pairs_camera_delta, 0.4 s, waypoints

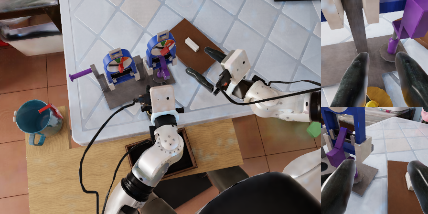R 91 -105 580, -74 -58 33, 65 -74 18, 57. L -11 -51 624, -16 -79 59, 99 -15 7, 29. Camera 680, 0 -25 -97

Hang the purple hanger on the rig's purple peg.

R: position x=+54 y=-77 z=-38 rotation rx=+2.7 ry=+0.6 rz=+16.0 grip=+1 | L: position x=+14 y=-5 z=+13 rotation rx=-1.7 ry=-0.3 rz=+2.1 grip=+1
